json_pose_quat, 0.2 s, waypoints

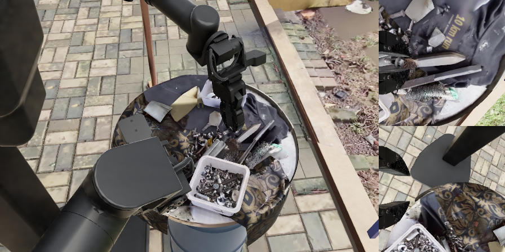R 267 -178 180, -15 31 -94, 91 42 -1, 45. L 499 109 81, 16 -24 -96, 51 -81 29, 22. Camera 327 -510 824, 4 64 -77, 100 -6 0
{"right": {"position": [0.267, -0.178, 0.180], "rotation": [0.148, -0.531, -0.830, -0.089], "gripper": 0.045}, "left": {"position": [0.499, 0.109, 0.081], "rotation": [0.139, 0.950, 0.277, 0.043], "gripper": 0.022}}

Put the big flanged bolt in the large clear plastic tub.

{"right": {"rotation": [0.148, -0.530, -0.830, -0.089]}, "left": {"position": [0.493, 0.072, 0.089], "rotation": [0.131, 0.955, 0.262, 0.043], "gripper": 0.000}}
